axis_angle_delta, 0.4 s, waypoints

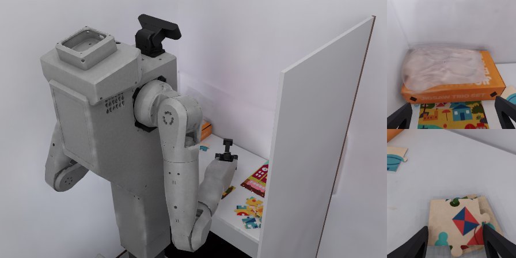R 468 -84 32, 65 45 -62, 54 -84 -5, 57. L 441 246 153, 93 0 -35, -1 -100 -2, 89. Camera -856 -979 1307, 64 52 -56, 64 -77 0

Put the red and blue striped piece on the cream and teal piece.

right position: 0.8 -0.2 -0.7; rotation: 0.03 0.14 -0.99 1.4; gripper: 4.4
left position: -0.1 0.0 -0.3
